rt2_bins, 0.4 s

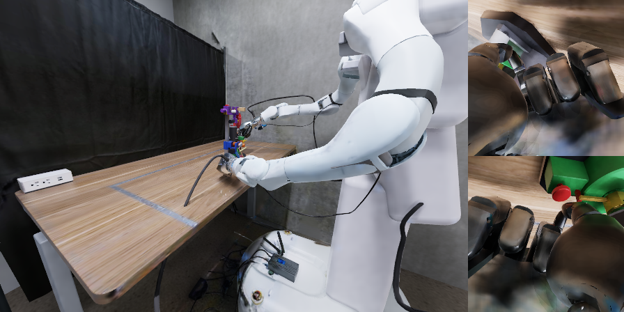R 599 -182 99, 11 49 -86, -98 22 0, 0, tips -15 -157 236, -17 -164 237, -5 -143 145, 21 -137 143, 37 -147 131. L 423 106 47, 7 -88 -47, 98 14 -12, 0, tips -34 165 220, -38 173 223, -20 155 132, 0 156 130, 15 166 116. Camera 20 779 294, 52 -82 -26, -84 -54 0

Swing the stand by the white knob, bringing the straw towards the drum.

0 128 128 128 128 128 128 255 128 128 128 128 128 128 128 128 128 128 128 128 128 128 128 129 121 129 126 128 126 255 128 128 128 128 128 128 128 128 128 128 128 128 128 128 128
